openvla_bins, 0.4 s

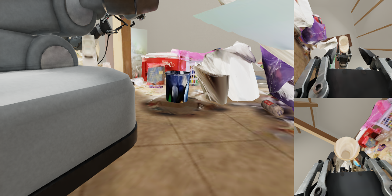R -41 -450 987, 6 -35 94, 49 83 27, 57. L -140 -434 1046, 89 -35 -30, -43 -86 -28, 69. Camera 323, 0 -97 -25

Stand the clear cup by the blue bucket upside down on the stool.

128 123 127 131 128 130 136 130 128 129 125 128 127 170
